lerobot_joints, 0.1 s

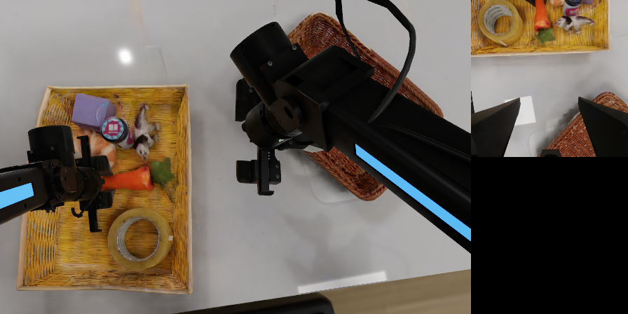R joints 25 115 86 -46 -13 127, 369 -27 225, 5 33 -94, 98 -18 -1, 72. L joints 0 139 68 -9 11 -87, 383 228 22, 12 -16 -98, -99 5 -13, 26. Camera 234 5 804, 19 -4 -98, -18 -98 0
{"right_j1.pos": 24.9, "right_j2.pos": 115.3, "right_j3.pos": 85.5, "right_j4.pos": -46.0, "right_j5.pos": -13.4, "right_j6.pos": 127.0, "right_grip.pos": 76, "left_j1.pos": -0.2, "left_j2.pos": 138.6, "left_j3.pos": 68.3, "left_j4.pos": -9.0, "left_j5.pos": 10.7, "left_j6.pos": -87.0, "left_grip.pos": 28}

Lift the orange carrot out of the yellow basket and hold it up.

{"right_j1.pos": 24.9, "right_j2.pos": 115.3, "right_j3.pos": 85.5, "right_j4.pos": -46.0, "right_j5.pos": -13.4, "right_j6.pos": 127.0, "right_grip.pos": 75, "left_j1.pos": -0.2, "left_j2.pos": 134.5, "left_j3.pos": 66.9, "left_j4.pos": -11.9, "left_j5.pos": 10.7, "left_j6.pos": -87.0, "left_grip.pos": 0}
